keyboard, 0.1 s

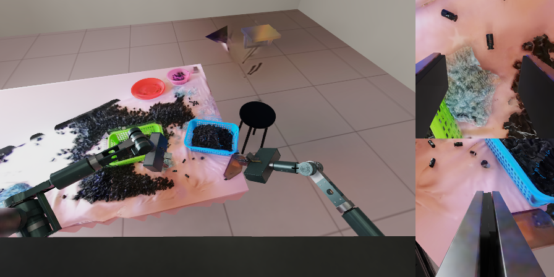R 154 724 400, -62 64 45, 58 0 81, 0. L -199 767 430, 19 97 17, -10 19 -98, 44. Base. Camera 911, 0 80 59, 100 0 0

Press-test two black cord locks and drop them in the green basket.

R> a17 r2 s5 q4 L> d14 s3 k1 e6 j3 x1
